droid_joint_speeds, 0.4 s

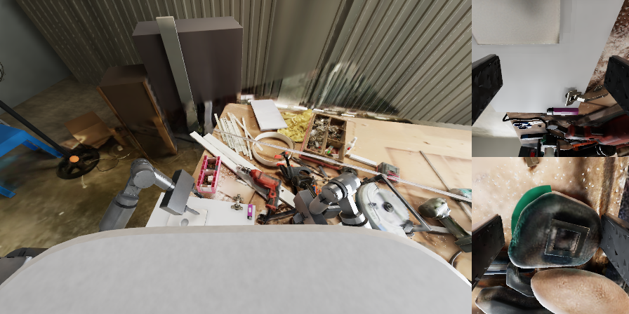R joints 113 -74 -110 -110 27 124 -74, 271 -298 63, -1 0 -100, 98 22 -1, 68. L joints -96 -89 126 -120 -31 108 -132, 348 168 110, -7 -46 -88, 99 -15 -1, 72. Torso joints 428. Base. Camera 62 1 833, 61 -1 -79, -1 -100 0

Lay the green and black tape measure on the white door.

[0.37, -0.48, -0.20, -0.05, -0.11, 0.49, 0.37, 0.72, 0.00, 0.00, 0.00, 0.00, 0.00, 0.00, 0.00, 0.23, 0.000, 0.000, 0.000, -0.005]
